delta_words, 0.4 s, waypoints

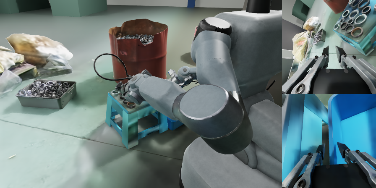R 103 716 1143, -58 79 21, 75 41 52, 40. L -117 468 819, -43 50 75, 70 71 -7, 21. Camera 878, 0 50 86, 100 0 0

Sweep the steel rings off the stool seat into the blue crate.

R left 5 up 104 away 52 tipaway 5 cw 6 tipright 12 open 5 L right 24 down 87 away 41 tipnear 6 cw 6 tipleft 27
